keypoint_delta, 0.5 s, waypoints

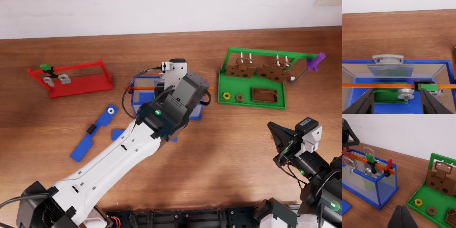R 259 545 172, -52 21 83, 85 0 53, 0. L 5 572 308, -2 62 79, 100 1 2, 42. Camera 797, 0 94 35, 100 0 0

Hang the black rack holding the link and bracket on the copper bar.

R500500500500500500500500500 L297492520492506500484506491
